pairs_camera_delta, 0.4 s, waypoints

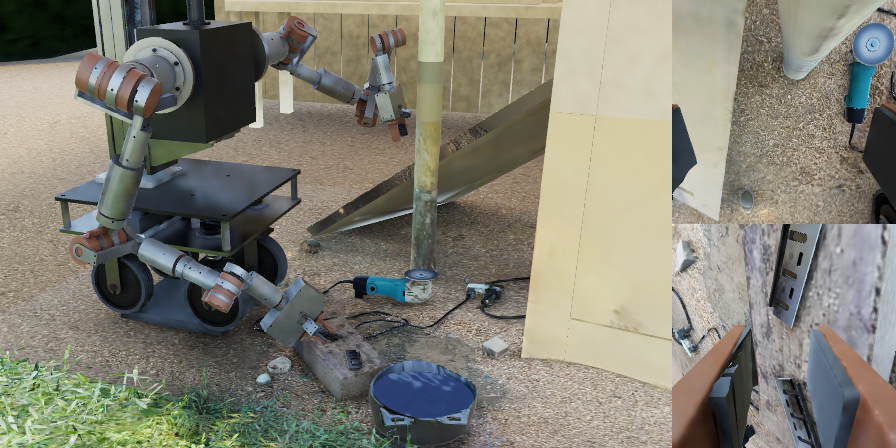R -26 262 1715, 68 55 48, -64 77 3, 22. L 198 -277 2225, 27 93 24, -34 33 -88, 72. Camera 968, 0 -94 -34

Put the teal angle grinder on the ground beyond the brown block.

R: position x=-15 y=-14 z=-12 rotation rx=-0.6 ry=+0.2 rz=+0.3 | L: position x=+0 y=+0 z=+2 rotation rx=+0.0 ry=+0.0 rz=+0.1
